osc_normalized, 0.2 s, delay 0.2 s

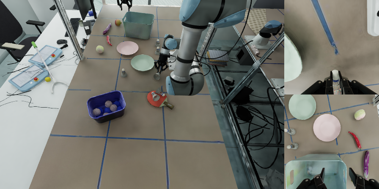R 558 -346 316, 0 -1 -100, 98 -19 0, 70. L 226 201 37, 19 45 -87, -93 37 -1, 18. Camera 369 1119 988, 0 -58 -82, -100 -2 1

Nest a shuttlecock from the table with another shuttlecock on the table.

[0.000, 0.000, 0.000, 0.000, 0.000, 0.000, -0.60, -0.008, -0.089, 0.064, -0.187, 0.037, 0.058, 1.00]
